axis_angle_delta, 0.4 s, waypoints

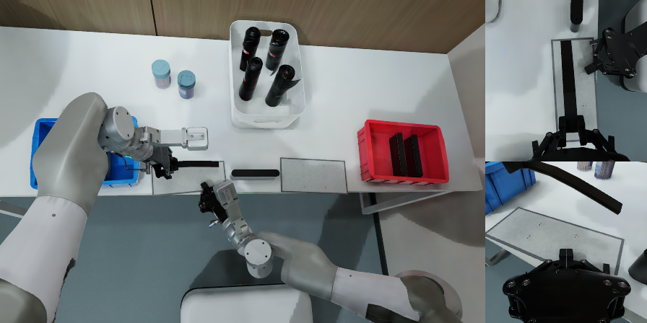R 492 179 13, 75 47 -46, 52 -85 -1, 0. L 529 263 99, 4 -40 -92, -99 -11 1, 15. Camera 298 210 875, 29 -15 -94, -2 -99 15

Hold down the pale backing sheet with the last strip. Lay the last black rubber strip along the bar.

right position: 0.0 -0.2 -0.2; rotation: -0.58 0.81 -0.12 0.5
left position: 0.1 -0.2 0.2; rotation: -0.60 -0.46 -0.66 0.3; gripper: 1.1
